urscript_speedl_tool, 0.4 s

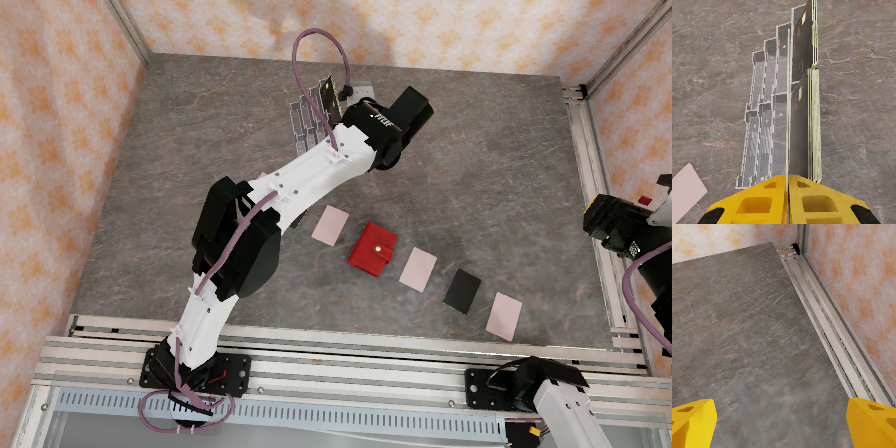R 436 499 219, 31 58 75, 93 0 -38, 66. L 23 627 449, -32 66 68, 95 20 25, 0. Camera 780, 1 93 37, 100 -1 0

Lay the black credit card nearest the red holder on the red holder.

speedl(in_tool([0.000, 0.000, 0.000, 0.00, 0.00, 0.00]), a=5) # right
rq_move(73) # right
speedl(in_tool([-0.003, -0.015, -0.052, -0.03, 0.04, 0.05]), a=5) # left
rq_move(255) # left
